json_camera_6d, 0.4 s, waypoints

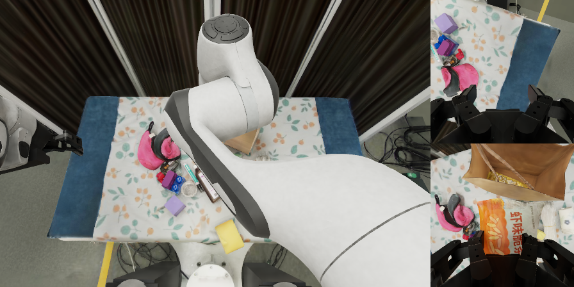R 6 -61 643, -3 32 95, 97 24 -6, 50. L -405 33 616, 2 38 92, -97 24 -8, 80. Camera 882, -2 -39 -92
{"right": {"position": [0.006, -0.061, 0.643], "rotation": [0.245, -0.915, 0.321, 0.969, 0.240, -0.056], "gripper": 0.050}, "left": {"position": [-0.405, 0.033, 0.616], "rotation": [0.255, 0.891, -0.375, -0.967, 0.244, -0.076], "gripper": 0.080}}

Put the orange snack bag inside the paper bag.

{"right": {"position": [0.033, -0.126, 0.681], "rotation": [0.354, -0.872, 0.339, 0.934, 0.349, -0.076], "gripper": 0.050}, "left": {"position": [-0.405, 0.033, 0.616], "rotation": [0.255, 0.892, -0.374, -0.967, 0.244, -0.077], "gripper": 0.080}}
